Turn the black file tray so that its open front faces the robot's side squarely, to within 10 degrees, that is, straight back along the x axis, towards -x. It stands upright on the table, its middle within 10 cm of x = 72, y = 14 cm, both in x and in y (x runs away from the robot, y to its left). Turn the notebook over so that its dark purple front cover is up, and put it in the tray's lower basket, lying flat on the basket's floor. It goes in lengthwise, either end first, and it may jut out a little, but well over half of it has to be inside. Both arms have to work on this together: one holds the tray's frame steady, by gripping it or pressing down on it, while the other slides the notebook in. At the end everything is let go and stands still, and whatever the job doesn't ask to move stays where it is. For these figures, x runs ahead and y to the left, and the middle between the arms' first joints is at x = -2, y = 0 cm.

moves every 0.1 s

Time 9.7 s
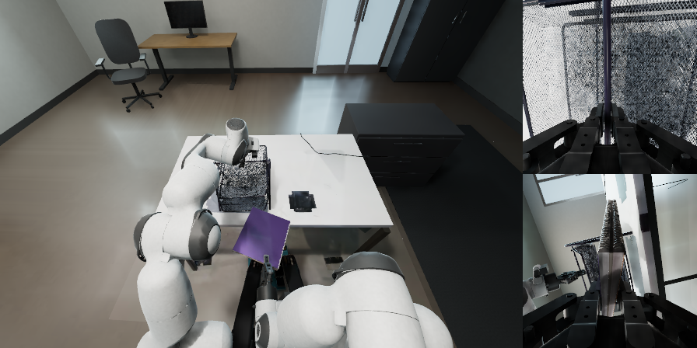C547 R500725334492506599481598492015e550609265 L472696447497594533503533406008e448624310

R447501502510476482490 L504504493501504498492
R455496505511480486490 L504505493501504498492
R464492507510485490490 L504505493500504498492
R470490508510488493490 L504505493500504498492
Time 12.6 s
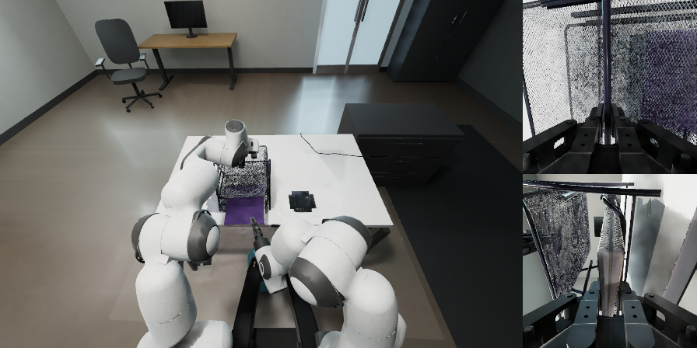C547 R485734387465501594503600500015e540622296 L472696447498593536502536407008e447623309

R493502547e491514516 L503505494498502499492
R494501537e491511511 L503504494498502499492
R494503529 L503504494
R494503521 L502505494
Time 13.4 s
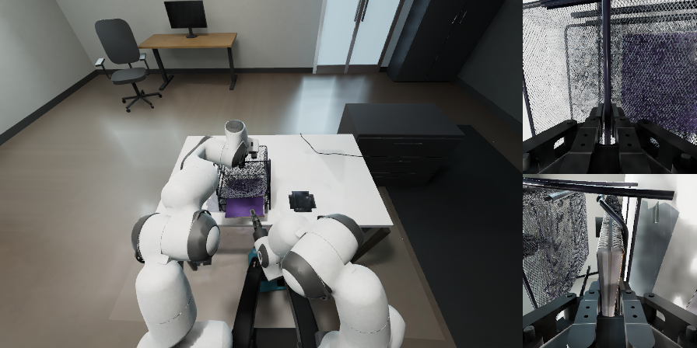C547 R484734397466500594505600502015e537625300 L472696447498593536502536407008e447623309

R497504509 L502504494
R497504509 L502504494
R497504509 L502504494
R497504509 L502504494
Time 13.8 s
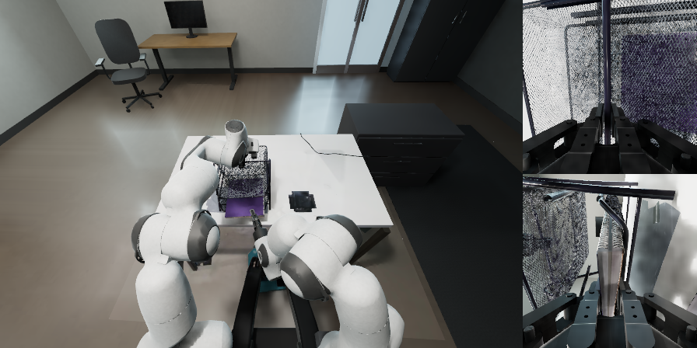C547 R484734397465500594505600502015e536625299 L472696447498593536502536407008e447623309

R497504508 L502504494
R497504507 L502504494
R497504506 L502504494
R498504505 L502504494
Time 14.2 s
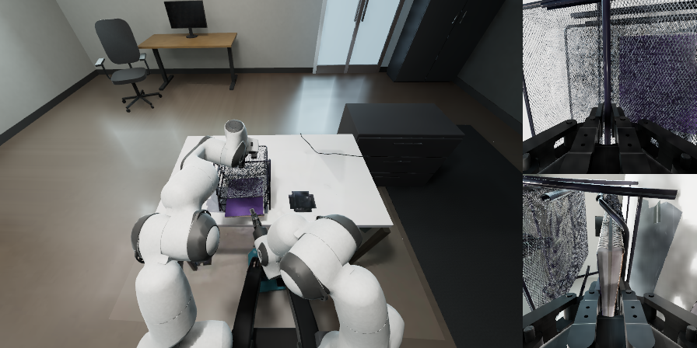C547 R484734398465500594505600502015e536626299 L472696447499593535502535407008e447623309

R498504504 L502504494
R498503504498499499538 L502504494498501499534
R498502504498499499538 L502503494498501499534
R498501503498499499538 L502501494498501499540
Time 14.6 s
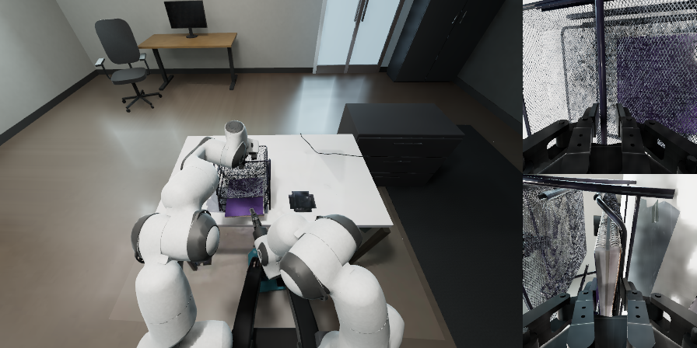C547 R484735398465502594506600500031e536626299 L473698446499594534501534406026e447623309

R499497502499500500528 L500495496499500499539
R500493495500500500517 L499485498500499499540
R501492489500500501506e499493488 L497478498501499499540
R503490476e501489481 L497467493501499500527
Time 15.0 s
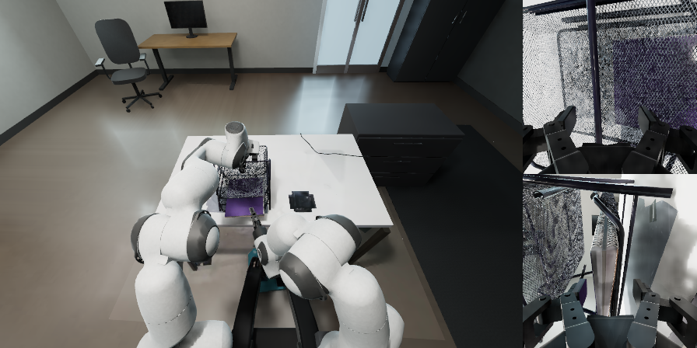C547 R483736398464503593506600500053e535626299 L474697445500594534500534406076e447623308

R506489464 L497458489500499500515
R511486452 L497449484
R516481445 L497444482
R520476447502502502532 L497447484
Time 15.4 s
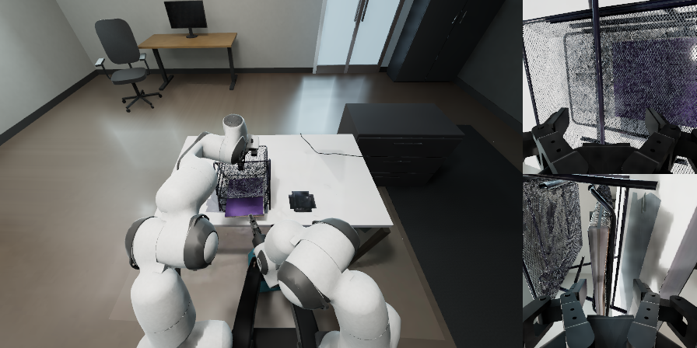C547 R483737388463504593507600498054e534624294 L474686441500594534499534406085e448619303

R521475450502502502532 L496453486
R519476461502502502530 L497465491
R517478470502503502519 L497474495
R513480480502503502507 L497483499
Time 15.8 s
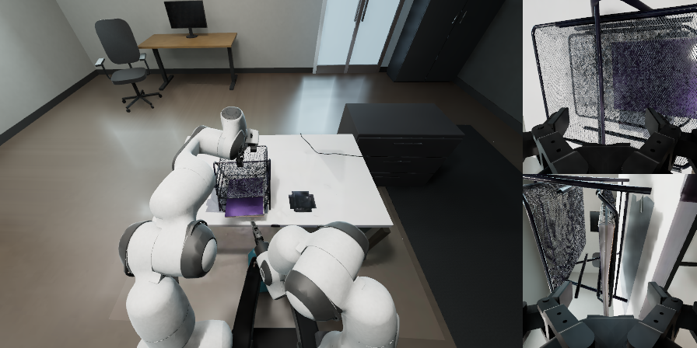C547 R486735379462504593507600498085e537620290 L474677438499594534499534406085e448616299

R510482486502503501500 L497488501
R509483489502502501500 L497490502
R508484490502502501500 L498490502
R508485491502502501500 L498490502
R508485491502502501500 L498490502
R508485491502502501500 L498490502
R508485491502502501500 L498490502
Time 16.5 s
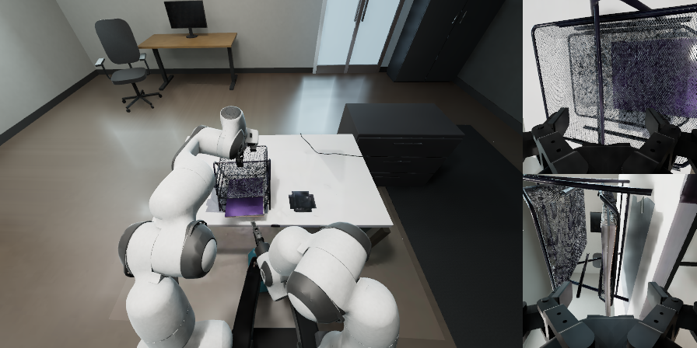C547 R487735378463504593506600498085e538619289 L473677437499594534499534406085e448616299

R508485491502502501500 L498490503
R507486491502502501500 L499492503
R505489493 L500495503
R503493496 L501498502
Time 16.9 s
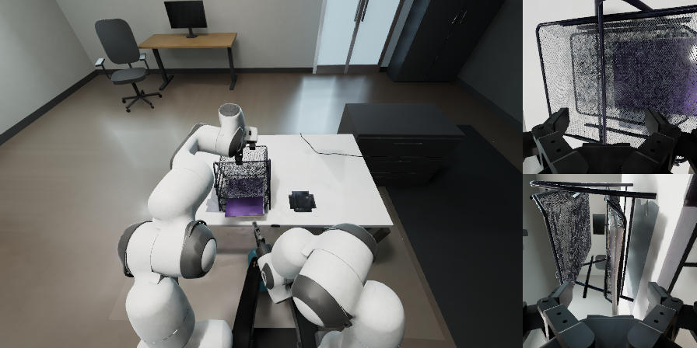C547 R488731375464502593504600499085e540618287 L473674437499594534500534406085e448616299

R502497499 L501500502
L501500502
L501500502
L501500502
L501500502
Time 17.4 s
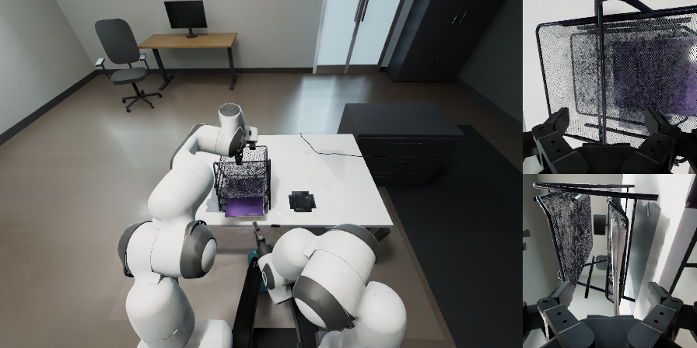C547 R488731375464502593504600499085e540617286 L473674437499594534500534406085e448616299

L501500502
L501500502
L501500502
L500501502
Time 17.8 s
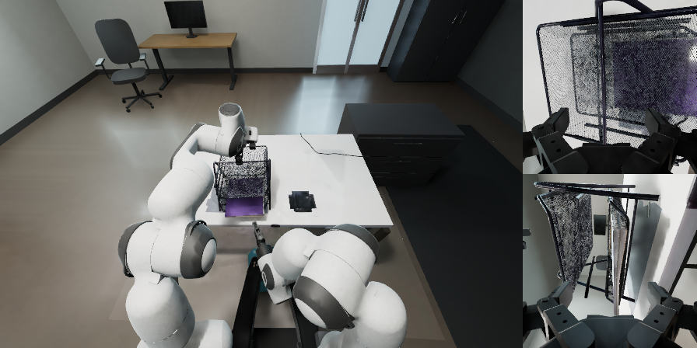C547 R488731375464502593505600500085e540617286 L473674437500594534500534406085e448616299

R500501502 L500501502
R500501502 L500501502
R500501502 L500501502
R500501502 L500501502
R500501502
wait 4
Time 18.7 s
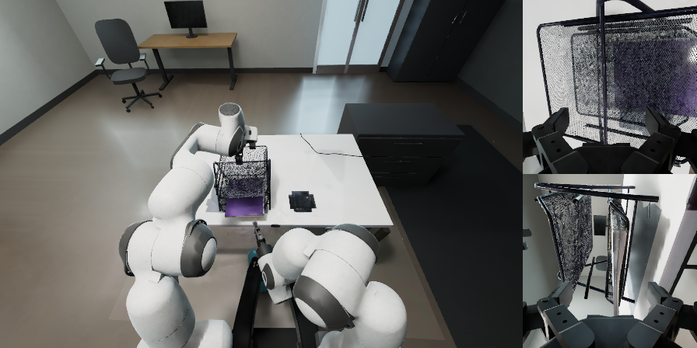C547 R489731375465502594505600500085e540617287 L473674438500594534500534406085e448617299

hold
hold
hold
hold
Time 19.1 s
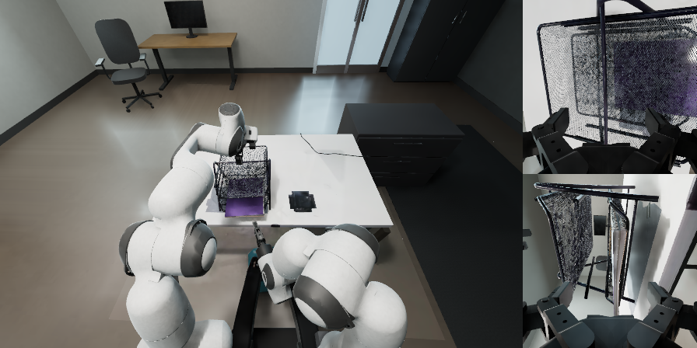C547 R489731375465502594505600500085e540617287 L473674438500594534500534406085e448617299

hold
hold
hold
hold
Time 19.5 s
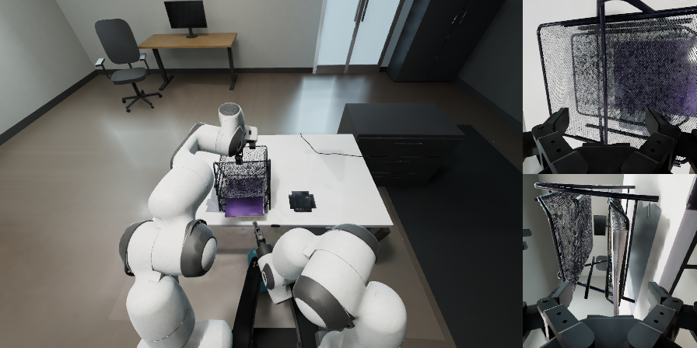C547 R489731375465502594505600500085e540617287 L473674438500594534500534406085e448617299

done
